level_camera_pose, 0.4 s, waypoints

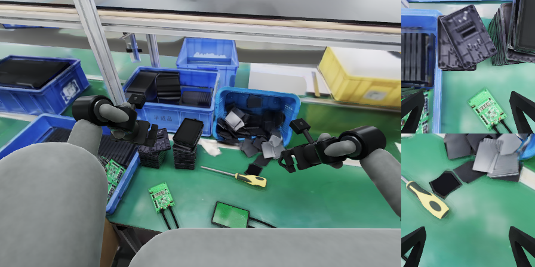R 304 524 397, -17 86 47, 94 0 34, 89. L -189 466 437, 9 87 49, 98 0 -18, 89. Base. Camera 694, 0 71 70, 100 0 0
R576631349483586547594500534089 L453617359509587549598500482089 B500500500

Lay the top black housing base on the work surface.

L453616359 B518508497
